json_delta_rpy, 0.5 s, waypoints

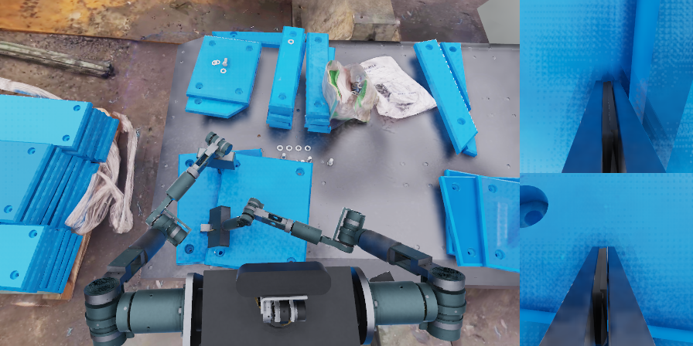R 273 254 106, 3 63 -78, 100 -3 1, 0. L 548 196 83, -5 -1 -100, -16 -99 1, 0. Camera 27 42 1396, 36 -2 -93, -3 -100 1

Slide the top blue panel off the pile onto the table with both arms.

{"right": {"position": {"x": -0.2, "y": -8.0, "z": -2.0}, "rotation": {"roll": -1.6, "pitch": 0.1, "yaw": 0.3}}, "left": {"position": {"x": 5.8, "y": -6.2, "z": 0.0}, "rotation": {"roll": 0.3, "pitch": -0.1, "yaw": 0.0}}}
